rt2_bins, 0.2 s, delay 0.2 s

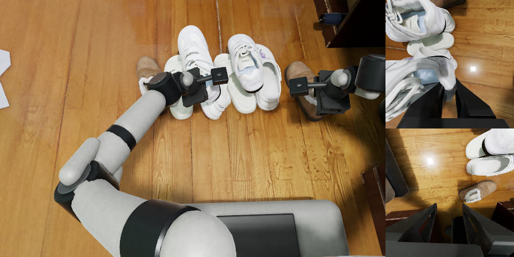R 424 -198 272, 6 1 -100, 99 -10 6, 53. L 513 103 189, 15 -46 -87, -99 -11 -12, 19. Camera 75 167 977, 39 -3 -92, -5 -100 1

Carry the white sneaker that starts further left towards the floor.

0 128 128 128 128 128 128 102 121 124 130 140 118 104 255
